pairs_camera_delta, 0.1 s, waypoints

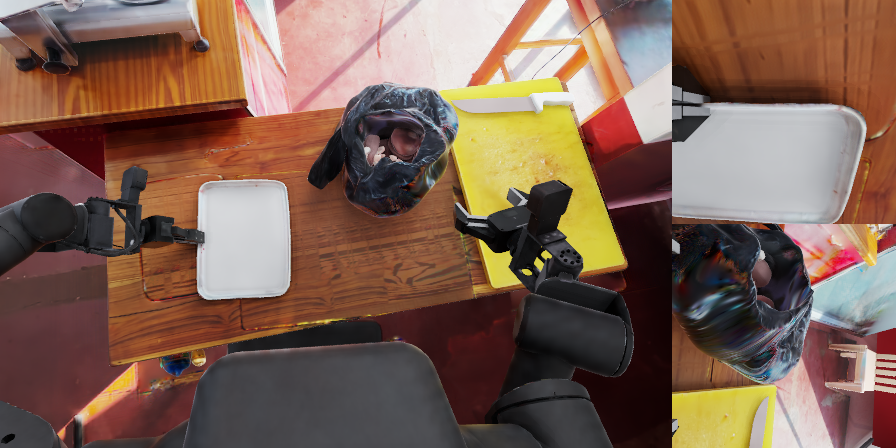R 272 -53 692, -29 -64 72, 95 -26 15, 107. L -320 31 833, 58 14 80, 81 -19 -55, 3. Camera 859, 9 -24 -97

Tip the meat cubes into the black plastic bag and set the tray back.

L: position x=+2 y=+2 z=+0 rotation rx=-0.4 ry=+0.4 rz=+0.1 grip=-3
